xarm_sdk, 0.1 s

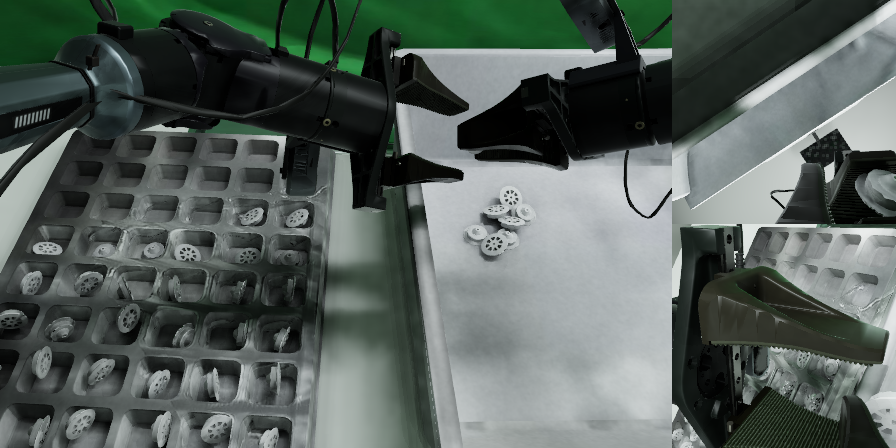R 418 -83 179, 29 80 -52, 40 -60 -70, 25. L 421 -56 176, 19 -88 -43, 84 -8 54, 53. Camera 29 33 509, 66 1 -75, 2 -100 1
right.set_servo_cartesian([418.4, -83.2, 179.2, -127.0, -29.5, 0.5])
right.set_gripper_position(216)
left.set_servo_cartesian([420.8, -55.8, 175.6, 129.0, 46.4, 42.9])
left.set_gripper_position(451)

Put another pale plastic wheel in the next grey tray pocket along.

right.set_servo_cartesian([421.0, -79.4, 182.2, -126.5, -30.4, -0.1])
right.set_gripper_position(39)
left.set_servo_cartesian([420.9, -68.4, 181.6, 126.7, 45.9, 39.7])
left.set_gripper_position(457)
